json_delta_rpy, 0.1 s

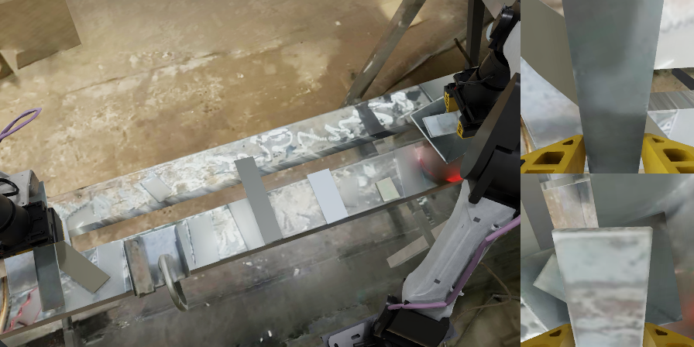R 299 -517 46, -2 5 -100, -99 16 2, 41. L 344 253 62, -3 -2 -100, -6 -100 3, 35. Camera 39 -17 804, 36 -14 -92, -36 -93 0

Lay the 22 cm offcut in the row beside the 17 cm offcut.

{"right": {"position": {"x": -0.8, "y": 10.0, "z": 2.0}, "rotation": {"roll": -0.1, "pitch": -0.1, "yaw": 3.5}, "grip": 0.00}, "left": {"position": {"x": -0.7, "y": -14.2, "z": 0.7}, "grip": 0.00}}
